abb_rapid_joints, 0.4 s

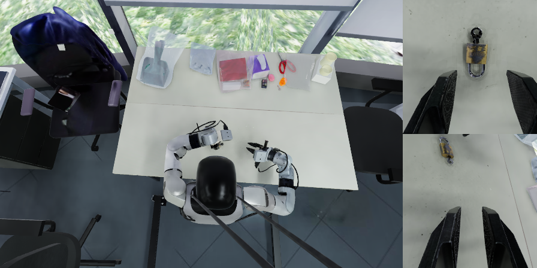R joints 1 -49 -10 2 7 -32 62, 247 -178 81, 47 75 -47, 80 -13 59, 20. L joints -79 21 -58 0 -33 92 -37, 261 -18 52, 2 -24 -97, -97 -22 3, 46. Camera -28 51 1042, 32 1 -95, 4 -100 1
T_ROB_R: MoveAbsJ [1.3,-49.3,-9.9,1.6,7.2,-32.3,61.9], vmax, fine, tool0;
T_ROB_R: g_MoveTo 20.2;
T_ROB_L: MoveAbsJ [-79.3,20.5,-57.8,0.4,-32.6,91.8,-37.4], vmax, fine, tool0;
T_ROB_L: g_MoveTo 46.4;

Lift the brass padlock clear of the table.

T_ROB_R: MoveAbsJ [-0.4,-49.0,-9.9,5.6,5.6,-39.6,62.7], vmax, fine, tool0;
T_ROB_R: g_MoveTo 19.9;
T_ROB_L: MoveAbsJ [-84.0,16.4,-63.0,7.3,-33.9,90.1,-37.2], vmax, fine, tool0;
T_ROB_L: g_MoveTo 45.8;
